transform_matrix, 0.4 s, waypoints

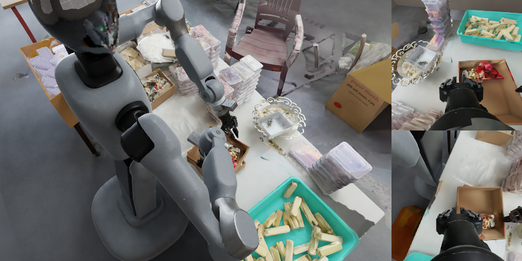R 220 -198 127, 3 19 -98, 94 32 9, 17. L 436 -179 125, 20 -47 -86, -95 -31 -5, 22. Camera -106 -595 1220, 31 43 -84, 82 -58 1
right matrix: -0.333 0.942 0.026 0.220 0.928 0.323 0.186 -0.198 0.167 0.086 -0.982 0.127; gripper: 0.017
left matrix: 0.245 -0.948 0.204 0.436 -0.827 -0.314 -0.467 -0.179 0.507 -0.054 -0.860 0.125; gripper: 0.022

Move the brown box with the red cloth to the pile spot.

right matrix: -0.325 0.945 0.020 0.219 0.930 0.316 0.185 -0.198 0.169 0.079 -0.982 0.108; gripper: 0.013
left matrix: 0.246 -0.947 0.207 0.438 -0.826 -0.316 -0.466 -0.179 0.506 -0.057 -0.860 0.108; gripper: 0.018
